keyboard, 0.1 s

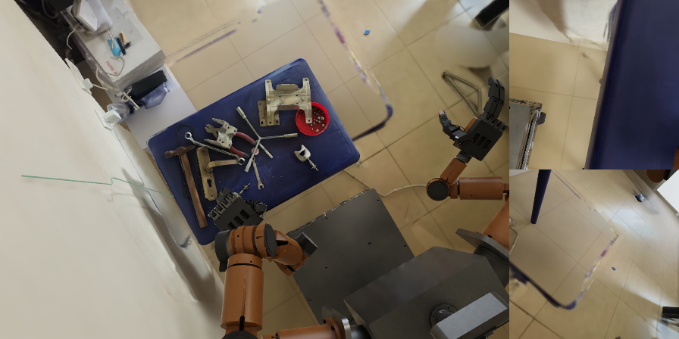R 742 1372 363, -35 63 69, -88 4 -48, 150, tips -94 -46 167, -184 -207 115, -160 -231 112, -37 -91 43, -19 -109 35. L -78 1458 24, -3 98 18, -99 -6 15, 38, tips -91 72 150, -107 128 148, -68 126 143, -37 91 42, -18 109 35. Camera 1474, 0 99 10, 100 0 0

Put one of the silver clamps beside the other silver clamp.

L> r2 x6 index 0 0 2 middle -1 3 2
